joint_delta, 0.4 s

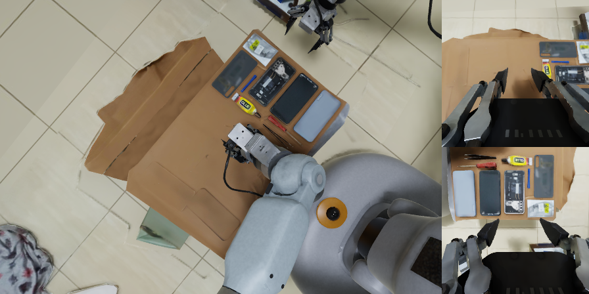R joints 25 24 -71 77 29 -7 -66, 485 -350 112, 5 40 -92, 99 -12 0, 83. L joints 148 70 -93 -107 -136 -10 -65, 503 -20 121, 57 -7 -82, -12 -99 0, 49. Camera 476 66 966, 3 -5 -100, -83 -55 0

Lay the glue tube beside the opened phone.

R500500500500500500500501 L427365506403491557519501
